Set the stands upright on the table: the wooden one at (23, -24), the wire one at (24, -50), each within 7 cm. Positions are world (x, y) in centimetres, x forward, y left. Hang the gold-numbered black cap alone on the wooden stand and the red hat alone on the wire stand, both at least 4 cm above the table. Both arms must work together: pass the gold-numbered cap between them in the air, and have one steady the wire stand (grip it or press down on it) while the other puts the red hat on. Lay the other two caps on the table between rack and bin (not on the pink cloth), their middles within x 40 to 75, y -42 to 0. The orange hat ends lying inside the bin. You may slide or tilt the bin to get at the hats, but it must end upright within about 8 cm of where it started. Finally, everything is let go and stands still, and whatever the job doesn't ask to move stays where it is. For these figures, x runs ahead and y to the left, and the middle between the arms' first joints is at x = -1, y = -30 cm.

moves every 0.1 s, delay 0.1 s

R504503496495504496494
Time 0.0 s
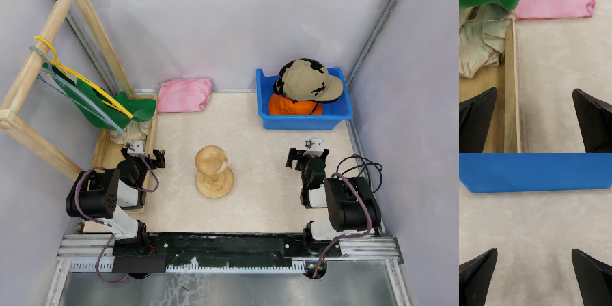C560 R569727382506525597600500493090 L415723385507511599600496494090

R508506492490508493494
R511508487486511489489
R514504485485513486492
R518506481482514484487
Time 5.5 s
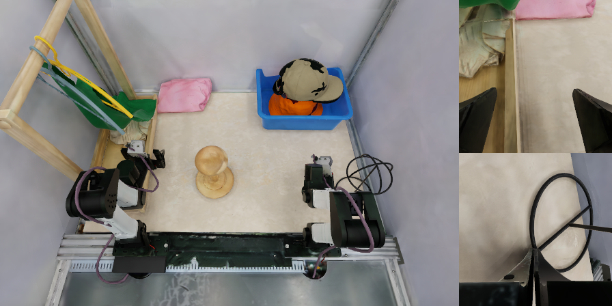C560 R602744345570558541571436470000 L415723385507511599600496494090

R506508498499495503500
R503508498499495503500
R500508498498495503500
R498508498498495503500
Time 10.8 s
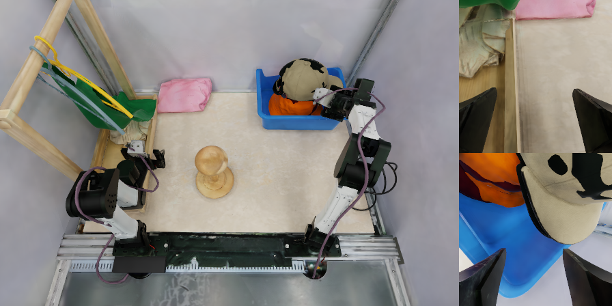C560 R606708427480566573529433568069 L415723385507511599600496494090

R510480518508496493500
R509480514507498493500
R507480511507499494500
R507479511507500494500
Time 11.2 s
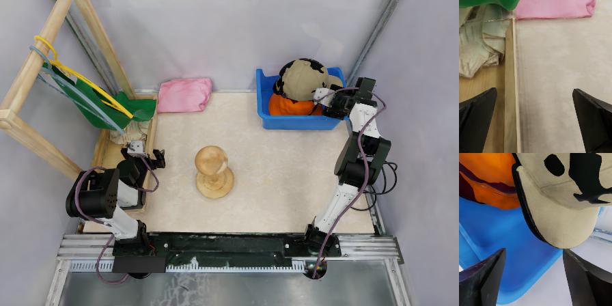C560 R607709429478565573526432569069 L415723385507511599600496494090

R507479511507500494500
R508479511507500494500
R508480511506500494500
R507482509505501495500
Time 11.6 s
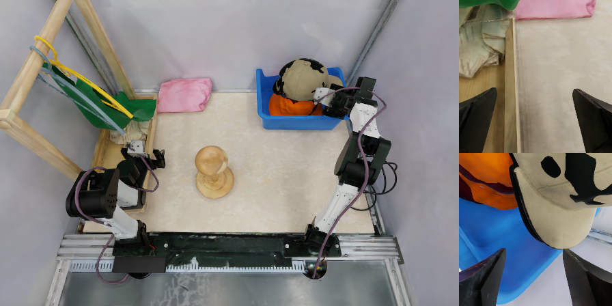C560 R607708429477564573525431568069 L415723385507511599600496494090

R506490506504501496500
R504498503501502497500
R503501501
R501503499
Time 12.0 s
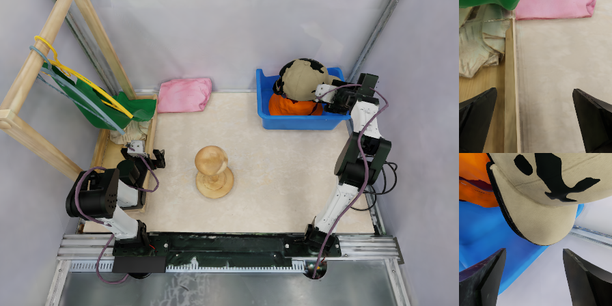C560 R609703432480561576522427565069 L415723385507511599600496494090

R501503499
R500503499
R499503499
R499502499
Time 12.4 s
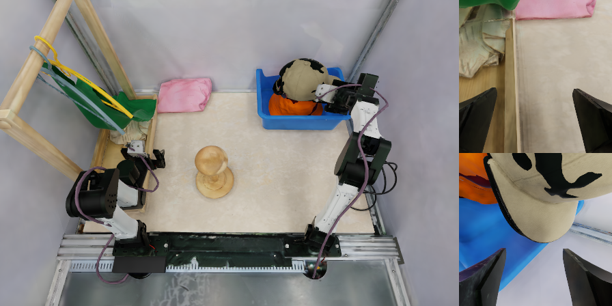C560 R609703432482562576522427564069 L415723385507511599600496494090

R499503499
R499502499
R499503499
R499502499
R498508506
R497514513500499501500
R497518519
R495516524
R493504526
R491492527504499499500
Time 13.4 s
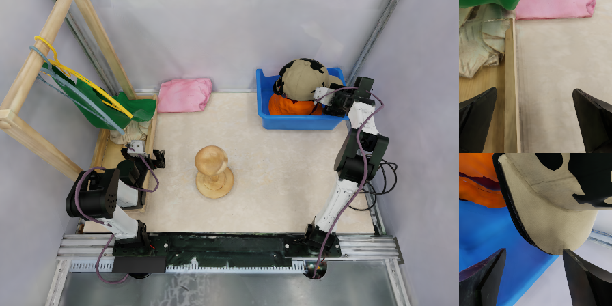C560 R610712435481564574522429567069 L415723385507511599600496494090

R491489526504499500500
R492491524
R494491517507500501500
R496490509511499502500
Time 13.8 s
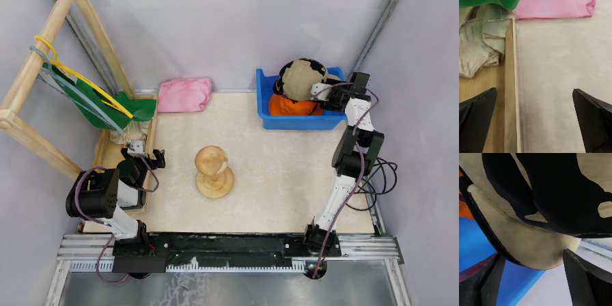C560 R608711442480562576520426565069 L415723385507511599600496494090

R497487504516499502493
R497480503520497502493
R496462505524496502487
R494445509529495501492
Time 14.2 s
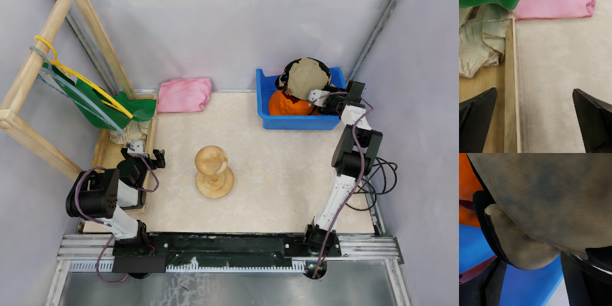C560 R608719443480557580521423560062 L415723385507511599600496494090

R495438510530495500487
R494439509531495499492
R494443509529496500485
R493445509528496500490
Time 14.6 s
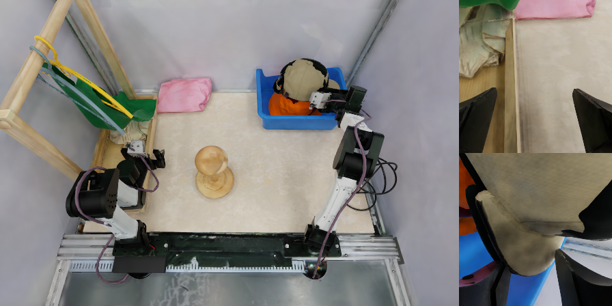C560 R608713444478540589519412544048 L415723385507511599600496494090

R493444510528496500483
R493443510528496500489
R494444512529497500476
R494448514528497500482
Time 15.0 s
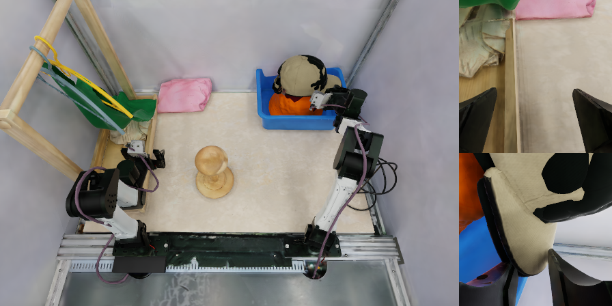C560 R608707447478524594518406528032 L415723385507511599600496494090

R495455514523498501472
R494464513517498503483
R494463510512498503489
R493468507506498503500
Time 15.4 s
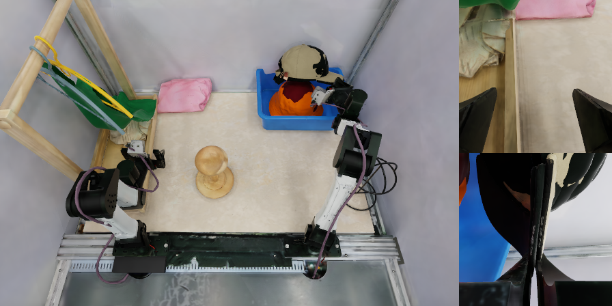C560 R608695451477501597516401505004 L415723385507511599600496494090

R495461503502498502500
R496446502500498501500
R496432500499498501500
R496418496500499500499
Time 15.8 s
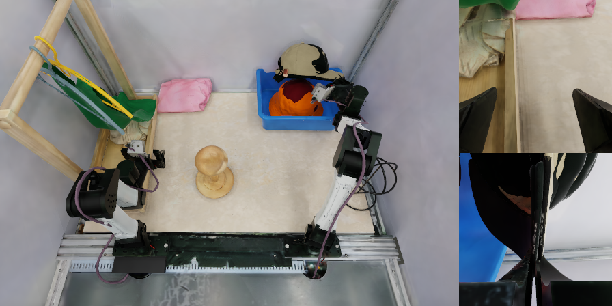C560 R608693452476503597518402508002 L415723385507511599600496494090

R495420493503499498499
R494427492507499498499
R494437493509499497499
R495444494510499497499
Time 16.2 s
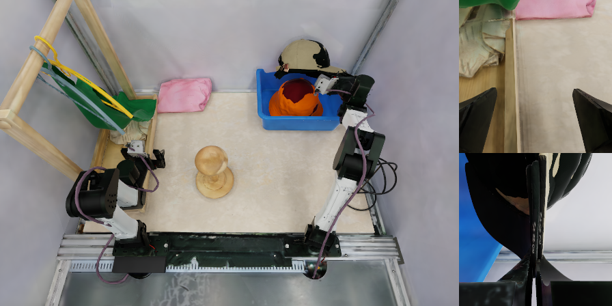C560 R608687452476511597520403515002 L415723385507511599600496494090

R496443495511499497499
R496439496513499497499
R496439496513499497499
R496445496512499497499
